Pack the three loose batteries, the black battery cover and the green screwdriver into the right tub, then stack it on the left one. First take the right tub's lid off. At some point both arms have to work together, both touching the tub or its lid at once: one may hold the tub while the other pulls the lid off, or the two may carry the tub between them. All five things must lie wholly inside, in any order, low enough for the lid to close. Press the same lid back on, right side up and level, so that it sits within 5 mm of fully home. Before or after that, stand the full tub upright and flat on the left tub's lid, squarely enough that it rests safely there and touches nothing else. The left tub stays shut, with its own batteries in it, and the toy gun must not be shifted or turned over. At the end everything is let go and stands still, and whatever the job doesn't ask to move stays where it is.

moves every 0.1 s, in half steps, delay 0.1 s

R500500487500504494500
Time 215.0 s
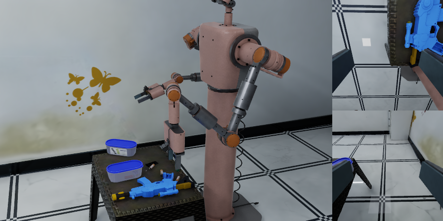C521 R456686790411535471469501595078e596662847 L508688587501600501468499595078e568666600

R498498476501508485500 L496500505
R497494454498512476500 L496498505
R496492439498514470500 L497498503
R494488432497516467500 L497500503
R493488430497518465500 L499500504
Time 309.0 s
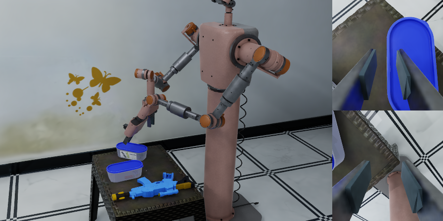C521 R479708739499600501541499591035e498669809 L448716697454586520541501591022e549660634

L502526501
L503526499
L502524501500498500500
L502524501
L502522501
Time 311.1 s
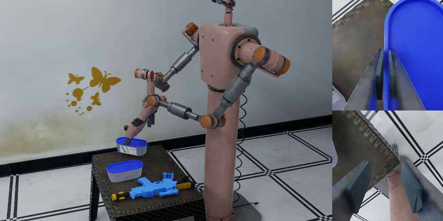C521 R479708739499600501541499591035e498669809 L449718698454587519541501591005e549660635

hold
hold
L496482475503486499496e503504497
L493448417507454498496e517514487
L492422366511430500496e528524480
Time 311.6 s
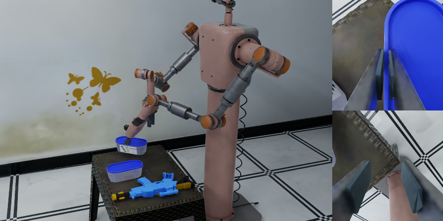C521 R479708739499600501541499591035e498669809 L448715694453587517531498595005e550661634

L496432378509442503496e526520481
L500468441504474501496e513510492
L503494486
hold
hold
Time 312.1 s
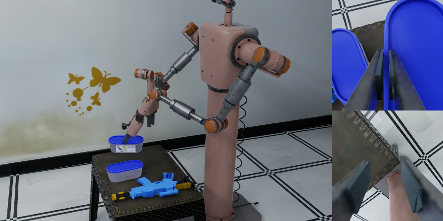C521 R479708739499600501541499591035e498669809 L448705674450586504500495600005e554664631

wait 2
L497502473502486501496e505504498
L491508410508454501496e516512497
L493512362511430500496e522516497
L502514380509442499496e518512498
L503508444502474501496e509506499
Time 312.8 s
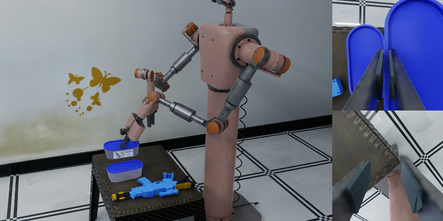C521 R479708739499600501541499591035e498669809 L447706657449586492467489594005e556666631

L502502488
hold
hold
hold
L505502493
L508504484
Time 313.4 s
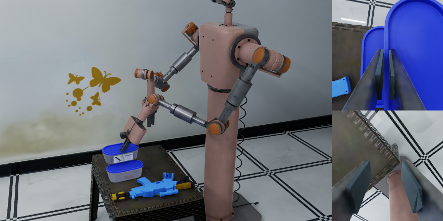C521 R479708739499600501541499591035e498669809 L447707652450586489460489591005e557667630

L511504481e498496446
L512504479e495492435
L510502478
L510504478
L509504480501502498496e502494458
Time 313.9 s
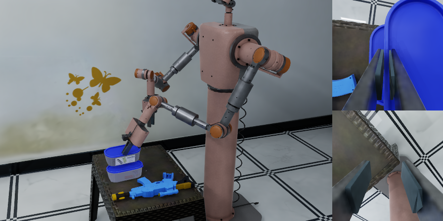C521 R479708739499600501541499591035e498669809 L450708648450586489460488591005e558666621

L510504482e499492453
L510504478
L509504480
L508508482
L505512485e505498474
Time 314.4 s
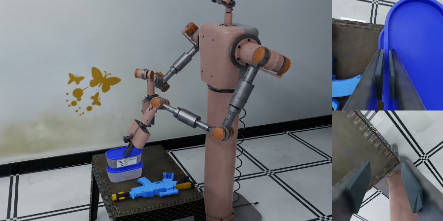C521 R479708739499600501541499591035e498669809 L452709643451586490461488591005e559666614

L503514491e502496477
L502514494
L500508494
L501504492
L501500492
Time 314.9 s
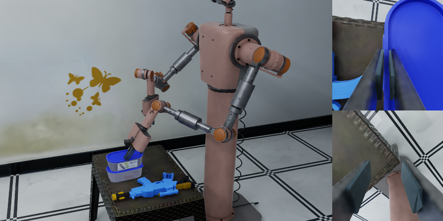C521 R479708739499600501541499591035e498669809 L453712641451586490461488591005e560666611

L501500492496500501496
L501500498490500499496
L499500504486500497496
L497500508486500497496
L499500508487500495496
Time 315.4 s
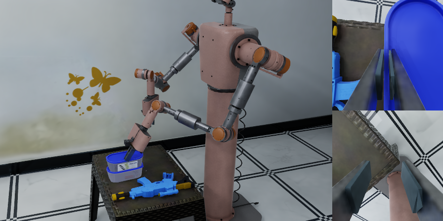C521 R479708739499600501541499591035e498669809 L453712640451586484461495592005e559665612

L501500504492500497514
L499500502496500499506
hold
hold
hold
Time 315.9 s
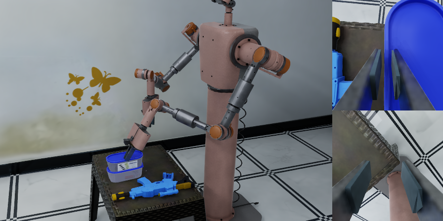C521 R479708739499600501541499591035e498669809 L453712641453586480461500592011e557664614

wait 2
L500490500
L500478500
L499472502500500500540
L499472502502500501540
L497472503502500501540
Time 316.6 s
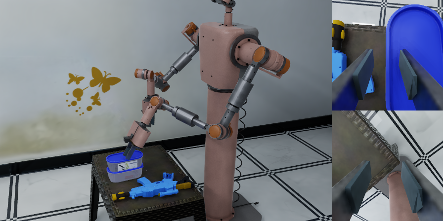C521 R479708739499600501541499591035e498669809 L453708641453586479460500592040e556663614

L497472501500500500527
L499472502500500500513
L499472502
L499470502
L497470503
